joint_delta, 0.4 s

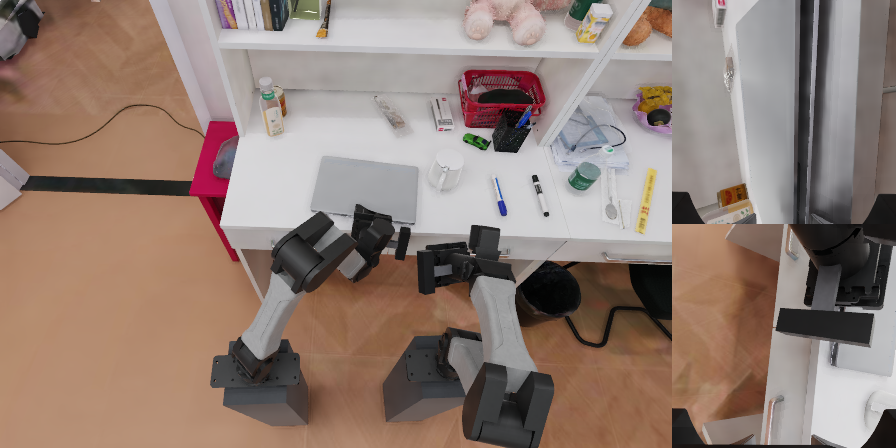R joints -13 52 30 -38 -26 -104, 240 -242 84, 53 33 -78, 82 4 57, 46. L joints -47 125 53 43 -33 74, 412 -33 29, 90 -16 -41, -40 9 -91, 44. Camera -170 47 959, 51 -2 -86, -3 -100 0

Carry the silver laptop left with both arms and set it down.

R500500500500500500501 L515511510494525504501
